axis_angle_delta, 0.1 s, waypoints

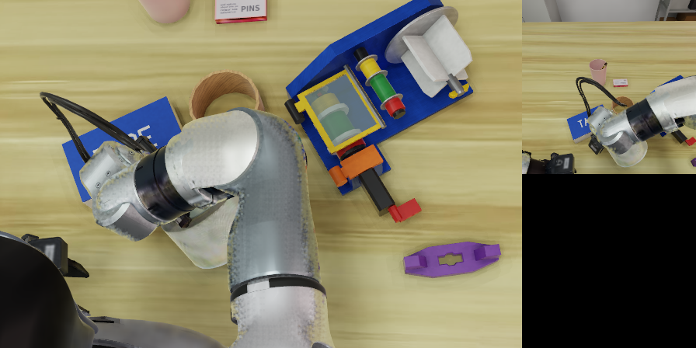R 245 12 58, 24 -17 -96, -68 -73 -4, 19. L 114 119 85, -5 -57 -82, 96 20 -20, 39. Camera 1 -204 877, 30 15 -94, 6 -99 -14

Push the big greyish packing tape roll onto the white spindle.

right position: -0.9 -0.5 -0.8; rotation: -0.43 0.90 0.07 2.9; gripper: 1.7
left position: 0.0 0.0 0.0; rotation: 0.90 0.20 0.40 0.2; gripper: 4.0
